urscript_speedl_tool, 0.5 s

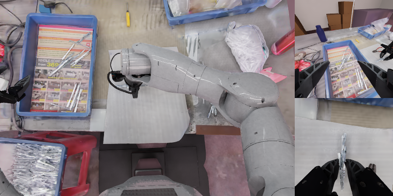R -56 824 229, -14 99 -1, -6 0 100, 18. L -413 619 207, 28 57 77, 94 1 -35, 79. Camera 866, 0 98 21, 100 0 0

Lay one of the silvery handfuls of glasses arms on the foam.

speedl(in_tool([0.014, 0.001, 0.034, -0.04, -0.01, 0.18]), a=5) # right
rq_move(255) # right
speedl(in_tool([0.000, 0.000, 0.000, 0.00, 0.00, 0.00]), a=5) # left
rq_move(0) # left
